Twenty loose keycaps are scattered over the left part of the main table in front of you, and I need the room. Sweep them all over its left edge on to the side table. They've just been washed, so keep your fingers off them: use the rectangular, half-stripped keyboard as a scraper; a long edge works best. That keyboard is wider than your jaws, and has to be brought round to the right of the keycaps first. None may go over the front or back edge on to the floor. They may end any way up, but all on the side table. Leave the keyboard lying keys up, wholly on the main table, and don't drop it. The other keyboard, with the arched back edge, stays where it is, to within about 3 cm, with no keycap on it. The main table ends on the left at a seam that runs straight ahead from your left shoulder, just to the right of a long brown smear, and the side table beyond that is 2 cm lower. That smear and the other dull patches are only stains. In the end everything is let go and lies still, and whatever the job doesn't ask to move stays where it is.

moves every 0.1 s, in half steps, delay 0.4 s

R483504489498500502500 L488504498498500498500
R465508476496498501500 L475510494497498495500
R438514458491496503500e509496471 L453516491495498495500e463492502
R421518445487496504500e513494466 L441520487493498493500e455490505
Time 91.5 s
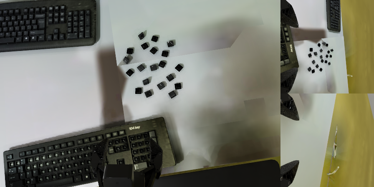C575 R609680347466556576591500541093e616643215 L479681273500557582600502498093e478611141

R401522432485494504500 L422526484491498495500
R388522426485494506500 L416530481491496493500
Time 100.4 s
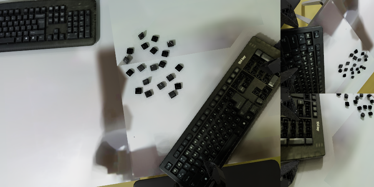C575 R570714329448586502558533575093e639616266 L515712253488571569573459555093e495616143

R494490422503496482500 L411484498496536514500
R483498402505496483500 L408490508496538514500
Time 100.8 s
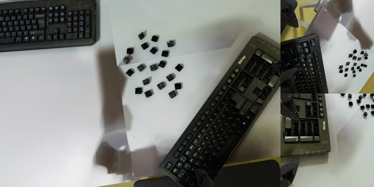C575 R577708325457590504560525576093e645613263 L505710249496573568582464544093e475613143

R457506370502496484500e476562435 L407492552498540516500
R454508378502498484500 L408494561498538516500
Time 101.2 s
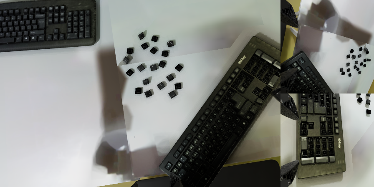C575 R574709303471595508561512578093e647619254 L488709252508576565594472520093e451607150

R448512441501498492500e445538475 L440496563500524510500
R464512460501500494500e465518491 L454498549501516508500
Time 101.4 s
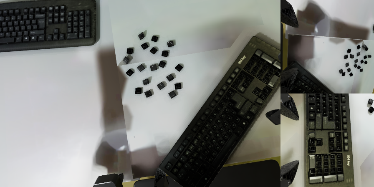C575 R570710291478597509562506578093e642626248 L480709257514577562597477507093e442605157

R487508482 L481500521497508504500
R494504489 L493500507
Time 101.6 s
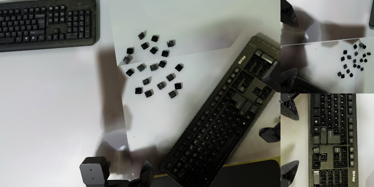C575 R564711283484598511561501579093e636632243 L473709264519579559598480496093e435603164

R504502499 Le505504495
hold
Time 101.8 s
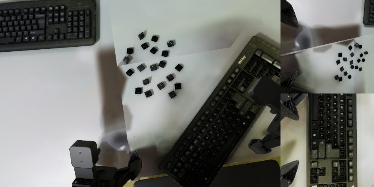C575 R561712279486598512561499579093e632635241 L468708269520579558598483490093e431603169

hold
hold
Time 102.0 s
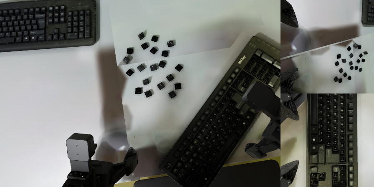C575 R560713278486598511561500579093e631635241 L467708270520579557598484489093e431603170

hold
hold
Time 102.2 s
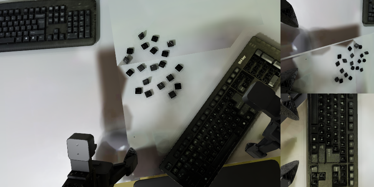C575 R560713278486598511561499579093e631635241 L467709270520580557598484489093e431603170

hold
hold
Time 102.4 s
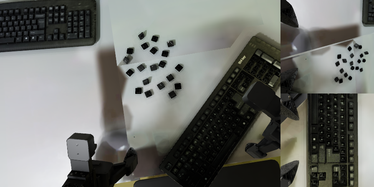C575 R560713278486598511561500579093e631635241 L467708270520580557598484489093e431603170

R499518506 L495498507500508502500
R496536510 L490498515499516504500
R490536513 L477498529496526510500
R484526514e496486542 L473500532496534514500
R472510522500496500500e489482555 L469496544498538516500
R479502531500490498500 L472500540494540515500
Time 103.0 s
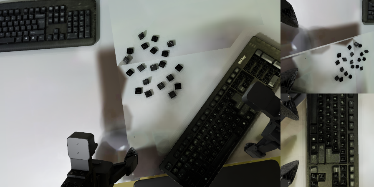C575 R559716279486598511561500579093e631635242 L467708271522580556597485483093e429603172

R461496544500486500500 L473498542494540513500
R450496551502482500500 L475498547496538514500
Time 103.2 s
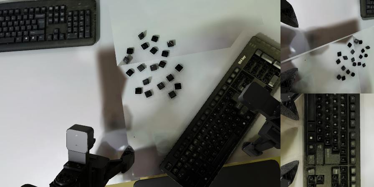C575 R557719280485598511562501579093e631634246 L465708274525582552595488472093e426602178

R434494561502478500500e444464586 L479500545496538516500
R423494565502474500500e433452595 L485498544496538514500
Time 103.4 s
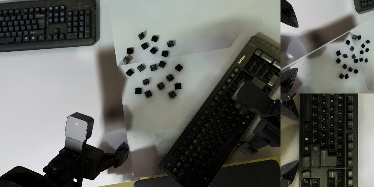C575 R556720282486599510559500581093e629632251 L462708278529584546591492458093e424601185

R416492572504470501500 L493498545496538512500
R415492568504470501500 L495502546496538514500
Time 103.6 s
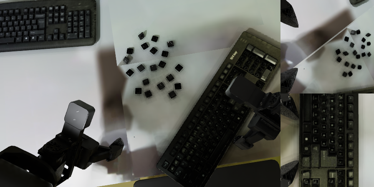C575 R551720286486599509554500584093e625630257 L460708282531586540584495446093e423601191

R414492561504470503500 L497502546496538514500
R410492559505470505500 L499504546494538511500
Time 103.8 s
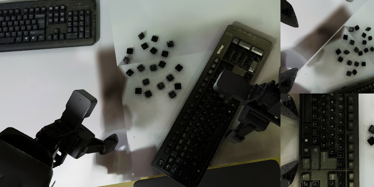C575 R544720291485599506546502589093e618626265 L458708286532589534575498434093e423603196

R409492551508472511500 L499506546494538511500
R406492544507472519500 L499508546496538514500
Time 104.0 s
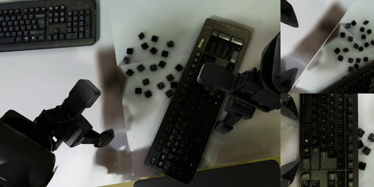C575 R535720297483599505536502593093e610621273 L457708290531591527565500424093e424605202

R405496536505472523500 L501510545496540514500
R406498534505472523500 L501510545494540511500
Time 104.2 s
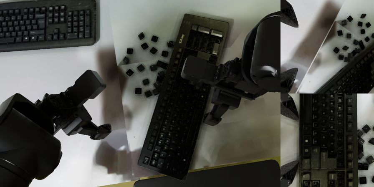C575 R526719302481598503526502597093e602617277 L457709294531593521554501416093e425607208

R415498523505476521500 L499510544494536511500
R429498515503480517500 L497510544496532512500
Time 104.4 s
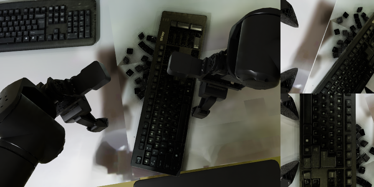C575 R516718306473596503516501599093e597614280 L456709299529595515541502409093e427609214

R450498508500486512500 L501508533497524508500
R461496506500488510500 L499506522497518506500
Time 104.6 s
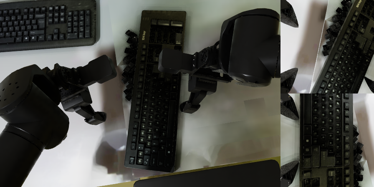C575 R506718310464593501505501600093e592613280 L457710303527596509526501404093e430611220

R479498505499494504500 L496504510499508504500
R490498500e491508493 L499502504
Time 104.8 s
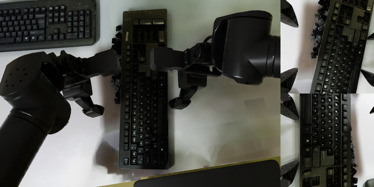C575 R499718311458591499498500600093e588612279 L456711307523597504515501401093e432612226

R492498499
R492498497
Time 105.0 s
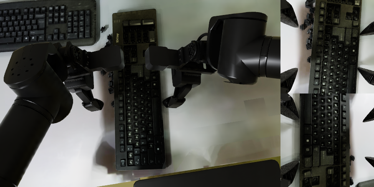C575 R495718312455589497494500600093e586612279 L456712310521598502508500400093e434612230

R492498497
R494496497
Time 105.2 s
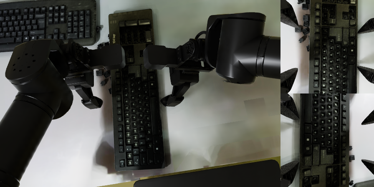C575 R495718312456590497493500600093e585613278 L456712310521598502507500400093e435612231

R494496497e499492506
R494496497
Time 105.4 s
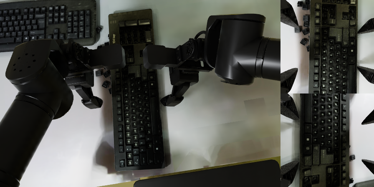C575 R495718312455589497493500600093e585614277 L456712310521598502507500400093e435612231

R494496499
R494496499
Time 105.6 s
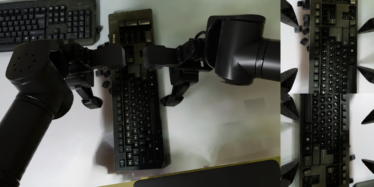C575 R495718312455589497493500600093e585614277 L456712310521598502507500400093e435612231

R494496499
R494498499e499492506
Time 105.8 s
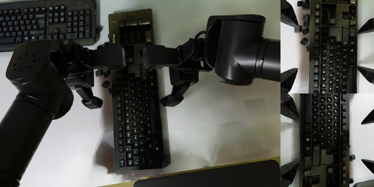C575 R495718312456590497493500600093e585614277 L456712310521598502507500400093e435612231

R494498499e499492506
R496498501
R496496501
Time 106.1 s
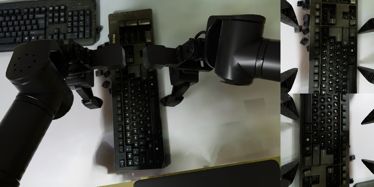C575 R495718312455589497493500600093e585614277 L456712310521598502507500400093e435612231

R494496499
R494498497
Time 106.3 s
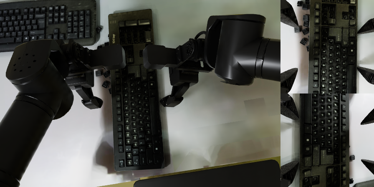C575 R494718312455589497493500600093e585614277 L456712310521598502507500400093e435612231

R494498497
R494498497e499492506
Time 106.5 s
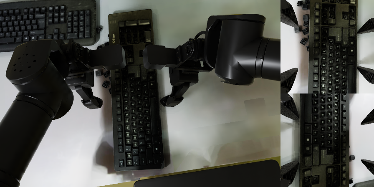C575 R494718312455589497493500600093e585614277 L456712310521598502507500400093e435612231

R494498497e499492506
R494498497e499490506
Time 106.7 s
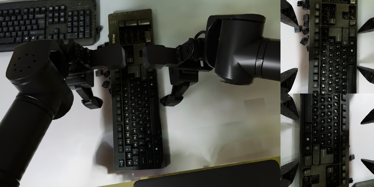C575 R494718312455589497493500600093e585614277 L456712310521598502507500400093e435612231

R496498501
R495496503
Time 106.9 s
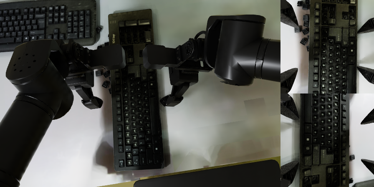C575 R494718312455589497493500600093e585614277 L456712310521598502507500400093e435612231

R496498499
R496498499
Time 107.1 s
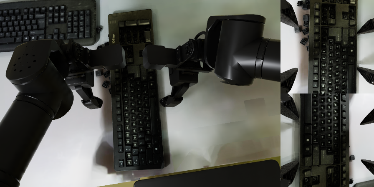C575 R494718311455589497493500600093e585614277 L456712310521598502507500400093e435612231

R496498497e499492506
R496498499e499490508
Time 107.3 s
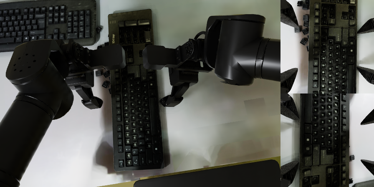C575 R494718312455589497493500600093e585614277 L456712310521598502507500400093e435612231

R498498502
R498498502
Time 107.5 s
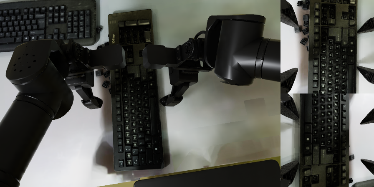C575 R494718312455589497493500600093e585614277 L456712310521598502507500400093e435612231

R496498501
R496498499
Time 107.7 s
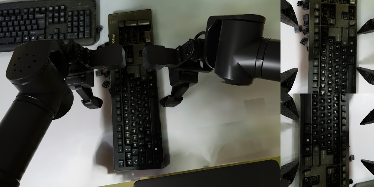C575 R494718311455589496493501600093e585614277 L456712310521598502507500400093e435612231

R496498497
R496498497
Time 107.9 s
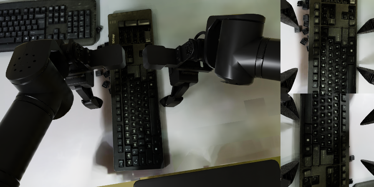C575 R494718312455589497493500600093e585614277 L456712310521598502507500400093e435612231

R496498499
R496498499
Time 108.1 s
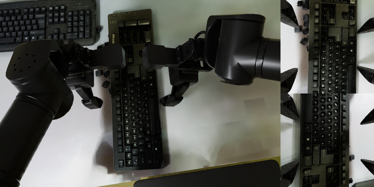C575 R494718312455589497493500600093e585614277 L456712310521598502507500400093e435612231

R496498499e499492506
R496498497e499490506
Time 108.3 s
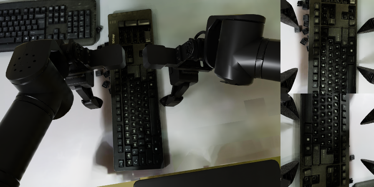C575 R494718312455589497493500600093e585614277 L456712310521598502507500400093e435612231

R496498497e499490508
R497498504
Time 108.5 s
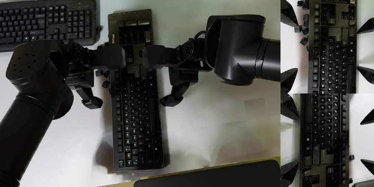C575 R494718312455589497493500600093e585614277 L456712310521598502507500400093e435612231

R497498504
hold
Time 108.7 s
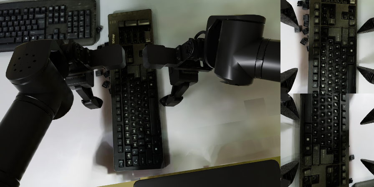C575 R494718311455589496494501600093e585614277 L456712310521598502507500400093e435612231

hold
hold
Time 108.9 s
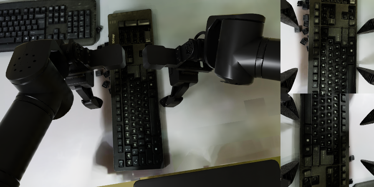C575 R494718312455589497493500600093e585614277 L456712310521598502507500400093e435612231

hold
R506496499 L507520497500502500500
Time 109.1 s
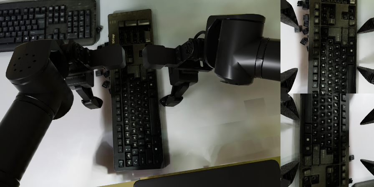C575 R494718312455589497493500600093e585614277 L456712310521598502507500400093e435612231

R516492499 L513540496
R539482498 L523542493
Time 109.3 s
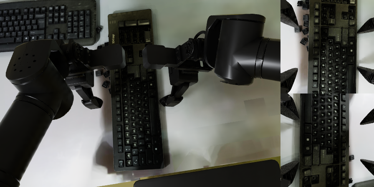C575 R494718312455589497493500600093e585614277 L456712310521598502507500400093e435613231

R557474501 L529530498
R571466501 L534512501
R579460498 L536502500500498500500
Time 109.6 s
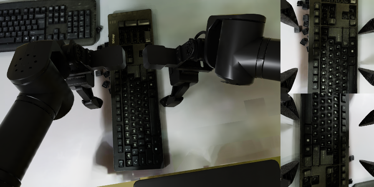C575 R495717311455589496493501600093e587614278 L457715310521598502507501400093e436614231

R582458496 L540498500500496500500
R582460496e598488495 L553498500500494498500
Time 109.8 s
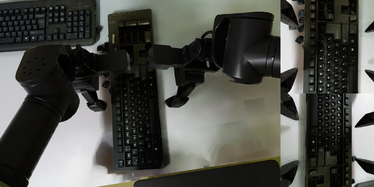C575 R501715311455589496493501600093e594613280 L460719310521598502507500400093e438615232

R573464497e586490491 L557498501501494496500
R563470496 L557496501501496496500
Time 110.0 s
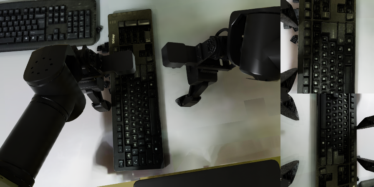C575 R509712310455589496493501600093e604612281 L461719310519598502508500400093e439616232

R545478495 L548496501501496496500
R531484499 L542496503501496496500
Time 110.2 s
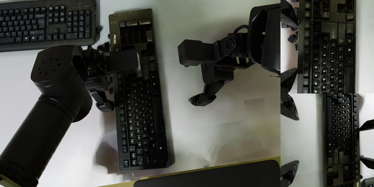C575 R518708310456590497493500600093e613610281 L465719310519598502511500401093e440617232

R512490500 L526496502
R504496501 L516496502
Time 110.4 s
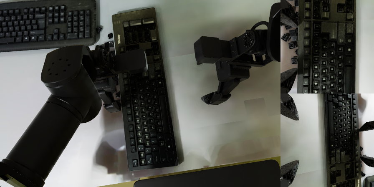C575 R524705310455589497493500600093e621609281 L469719309519598503514500401093e441618232

L510498502
L510498502
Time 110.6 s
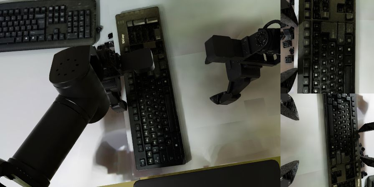C575 R528703309455589497493500600093e624608280 L473719309520598503515500401093e442619232

L510498502
L506498501
